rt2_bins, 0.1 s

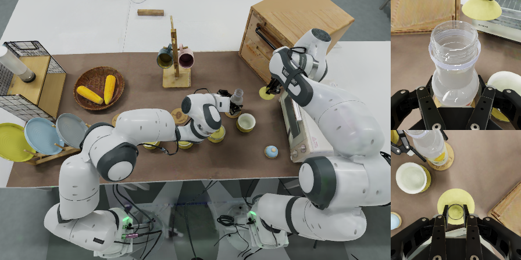R 554 -399 180, 5 17 -98, 96 -29 0, 29. L 543 -261 98, 35 -74 -57, -90 -43 0, 67. Camera 12 -26 1025, 38 -2 -92, -4 -100 0

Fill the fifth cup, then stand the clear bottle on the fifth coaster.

0 128 128 128 128 128 128 254 127 129 129 128 128 128 0
